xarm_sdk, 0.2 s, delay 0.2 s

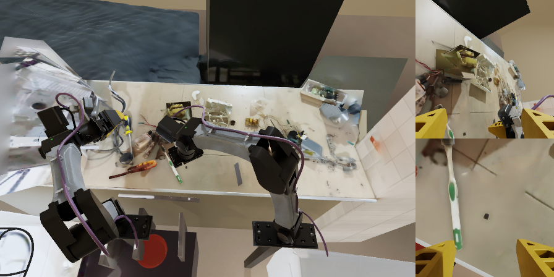R 232 74 95, 24 14 -96, 52 -85 1, 49. L 280 292 241, 76 -56 -33, -8 -59 81, 60. Camera -193 -21 877, 55 2 -84, 5 -100 1
right.set_servo_cartesian([232.3, 74.5, 94.5, 179.5, -15.9, 31.5])
right.set_gripper_position(449)
left.set_servo_cartesian([279.9, 292.2, 241.2, 112.4, -29.2, 42.3])
left.set_gripper_position(546)

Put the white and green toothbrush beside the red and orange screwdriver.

right.set_servo_cartesian([235.8, 23.2, 130.3, 179.0, -16.5, 29.8])
right.set_gripper_position(546)
left.set_servo_cartesian([279.9, 292.3, 241.1, 112.4, -29.2, 42.4])
